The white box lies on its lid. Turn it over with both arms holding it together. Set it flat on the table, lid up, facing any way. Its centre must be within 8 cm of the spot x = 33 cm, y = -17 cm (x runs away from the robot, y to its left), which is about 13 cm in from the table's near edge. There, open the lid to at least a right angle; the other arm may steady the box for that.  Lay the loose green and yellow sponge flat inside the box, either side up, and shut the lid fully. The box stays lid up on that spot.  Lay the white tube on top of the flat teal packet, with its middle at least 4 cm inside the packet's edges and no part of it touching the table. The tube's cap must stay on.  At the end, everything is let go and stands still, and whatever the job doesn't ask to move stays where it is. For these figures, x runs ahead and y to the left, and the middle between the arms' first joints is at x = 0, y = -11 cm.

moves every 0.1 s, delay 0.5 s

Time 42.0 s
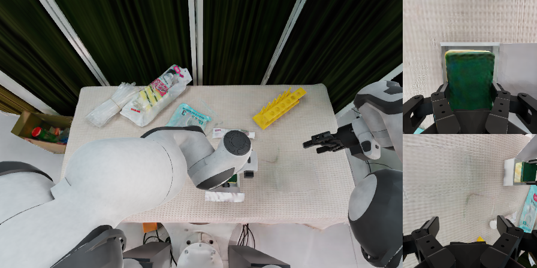C566 R602687319442582495418442503085e574564250 L522705300500600499497499400056e454562251

L500501501501500500515
L500500500501500500515
L499500500501500500509
hold
hold
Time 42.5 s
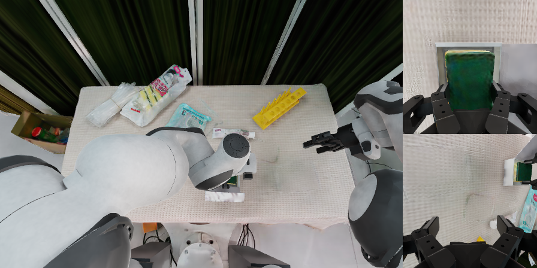C566 R602687319442582495418442503085e574564250 L522708300500600499497499400056e454564253

hold
hold
hold
hold
hold
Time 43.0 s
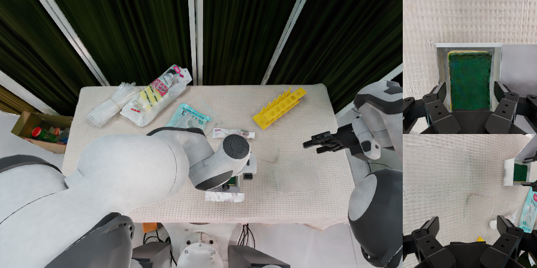C566 R602687319442582495418442503085e574564250 L522708300500600499497499400071e455564253

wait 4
L500490500
L500480500
L500465504
L500459507499501500500
L500457504500501500508
L500458497501501500508
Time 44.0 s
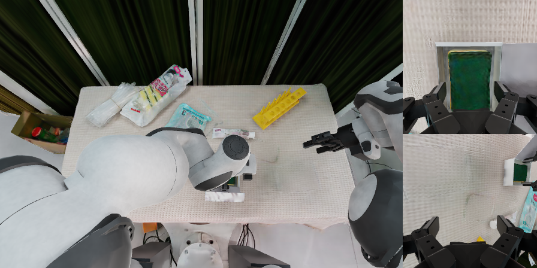C566 R602687319442582495418442503085e574564250 L522707300500600500497500400071e454562250

L500460486503500500511
L498462481504500500505
L497479472505500500500
L498494466505500499500
L499504471504500499500
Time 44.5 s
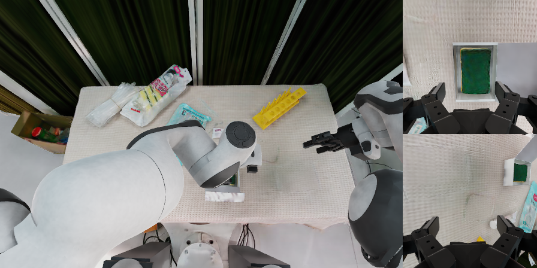C566 R602687319442582495418442503085e574564250 L522687302500600503496503400079e452555236

L499503473504500499500
L499502471505500500500
L500503471504500500500
L499517483505500500500
L500530497505500499500
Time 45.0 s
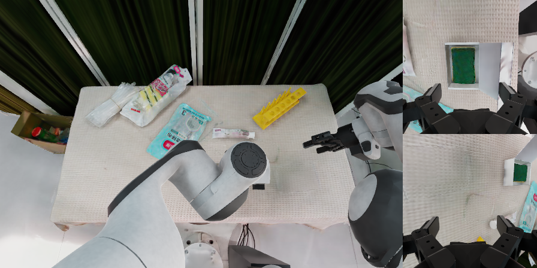C566 R602687319442582495418442503085e574564250 L521677289500599512496512401084e452550213

L500529500503500499500
L501527504502500499500
L502525511504500500500
L504528509
L504516514e487507556
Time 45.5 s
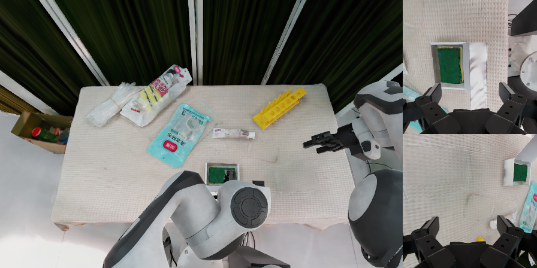C566 R602687319442582495418442503085e574564250 L520683279500598522496522402084e452550206

L503503521e491506532
L503490522
L503485519
L501483522
L501484524
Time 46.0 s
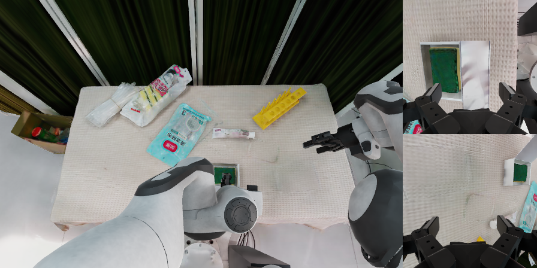C566 R602687319442582495418442503085e574564250 L520694281501597524496524403084e453551224

L501489525
L502493525
L502502529
L502508534
L502508526
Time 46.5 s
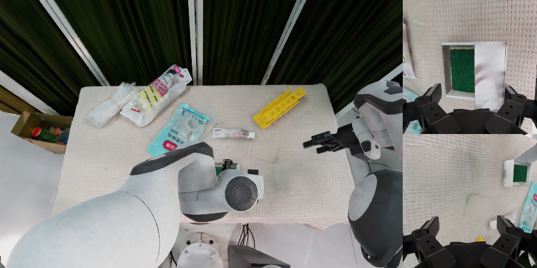C566 R602687319442582495418442503085e574564250 L521688294502597526496526403084e450553231

L503512522
L503517523
L503518522
L502521519e503516526
L501517513e506512516
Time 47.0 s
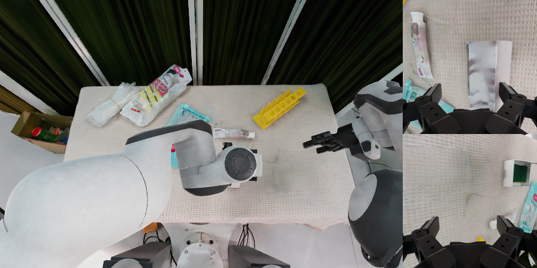C566 R602687319442582495418442503085e574564250 L521689308502597524496524403084e447557242

L504517509
L503513507
L499511507
L501509504
L502510502
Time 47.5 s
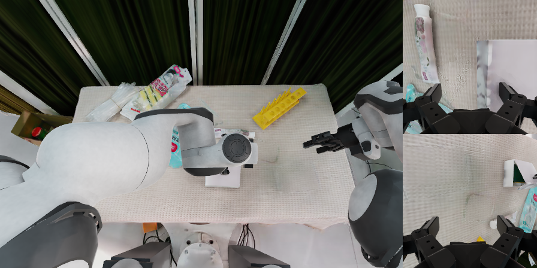C566 R602687319442582495418442503085e574564250 L522698317501597525496525403084e446564255

L502509503
L501507504
L501507502
L502508501
L501508501
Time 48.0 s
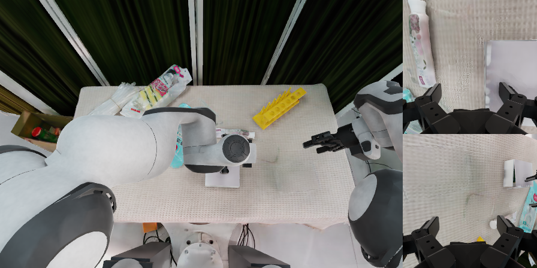C566 R602687319442582495418442503085e574564250 L522703319501597525496525403084e447567260

L501506502
L501502502
L501500502
hold
hold
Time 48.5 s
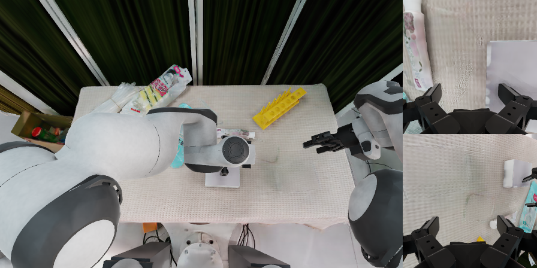C566 R602687319442582495418442503085e574564250 L522707319501597525496525403084e448569262

hold
hold
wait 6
L500483500
L500465500
L506469512498500501500
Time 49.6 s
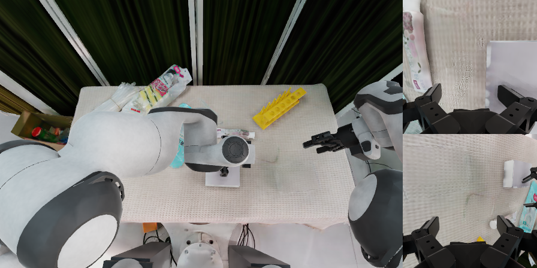C566 R602687319442582495418442503085e574564250 L522708320501597525496525403084e448569262

L512488522494500501500
L519505527490501500500
L518503531490501500500
L517494529492500501500
L518493524493500501500
L512499514495501500500
L508500512496501500500
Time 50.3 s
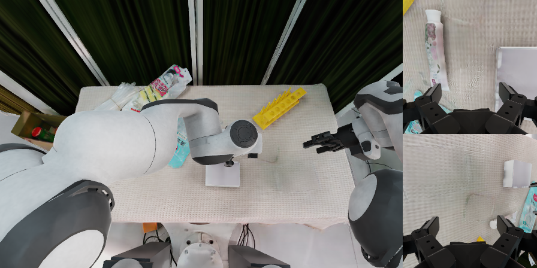C566 R602687319442582495418442503085e574564250 L527700327501598518496518402084e447570263

L507498512497500500500e508508505
L509497514496500500500e510510506
L508499510497500500500
L506499507498500500500
L504498507498500500500
